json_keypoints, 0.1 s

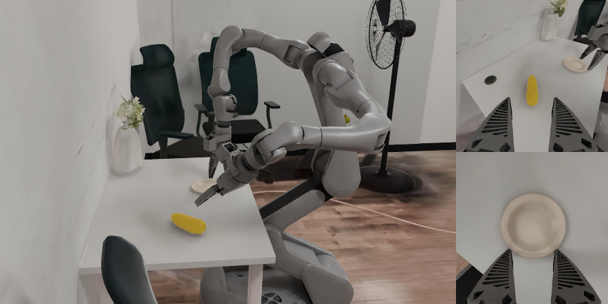R 382 -80 20, 6 5 -100, 64 -77 1, 99. L 460 385 161, 45 -55 -71, -78 -63 0, 99. Camera 566 1778 829, -11 -93 -34, -99 12 0
{"right": {"points": [374.5, -85.2, 139.4, 344.4, -34.0, 19.4, 420.0, -125.5, 20.1]}, "left": {"points": [406.0, 450.9, 245.7, 413.4, 347.7, 160.7, 505.8, 422.7, 161.0]}}

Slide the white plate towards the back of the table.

{"right": {"points": [396.7, -63.8, 138.7, 364.8, -12.3, 19.0, 441.1, -104.5, 18.8]}, "left": {"points": [405.9, 451.0, 245.8, 413.1, 347.4, 160.7, 506.3, 423.2, 161.2]}}
